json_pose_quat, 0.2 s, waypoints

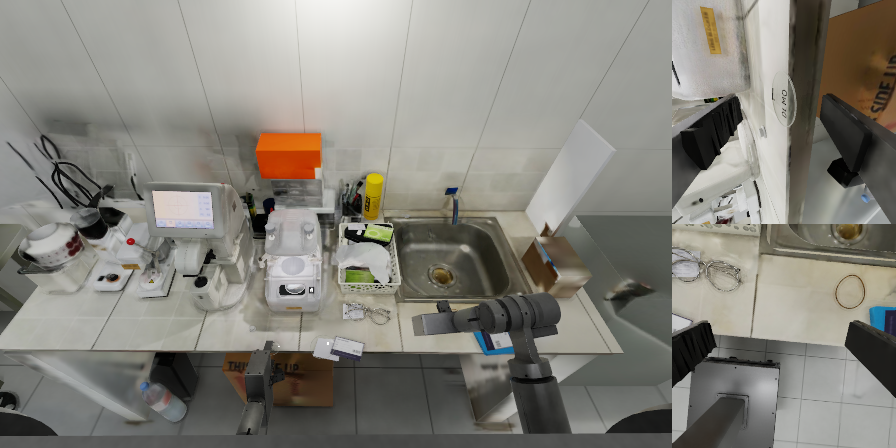R 450 -265 153, 41 4 -91, 9 -100 0, 96. L 434 185 13, 89 0 -46, -46 0 -89, 58. Base. Camera 55 -1 938, 70 -1 -71, 0 -100 0
{"right": {"position": [0.450, -0.265, 0.153], "rotation": [0.010, -0.977, -0.042, -0.208], "gripper": 0.096}, "left": {"position": [0.434, 0.185, 0.013], "rotation": [0.366, -0.604, 0.605, -0.368], "gripper": 0.058}, "base": [0.000, 0.000, 0.000]}

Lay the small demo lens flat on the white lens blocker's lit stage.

{"right": {"gripper": 0.095}, "left": {"position": [0.434, 0.186, 0.013], "rotation": [0.371, -0.601, 0.604, -0.369], "gripper": 0.056}}
